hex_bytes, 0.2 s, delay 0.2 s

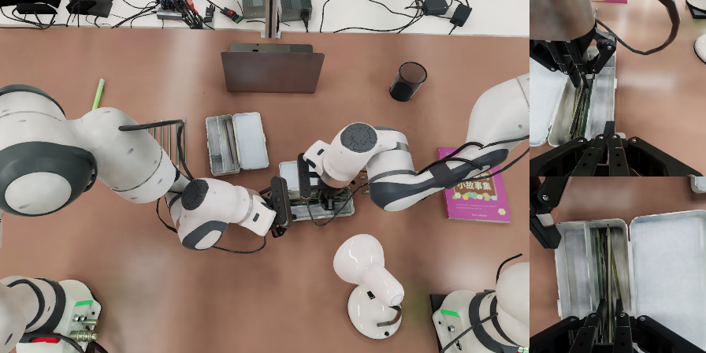R 173 943 340, -8 100 0, -5 -1 100, 16. L 86 926 273, 66 75 7, 10 1 -99, 0. Camera 965, 1 92 39, 100 -1 0

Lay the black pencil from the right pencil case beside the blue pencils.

7E880976D800800800FEA800800800800800800FF0
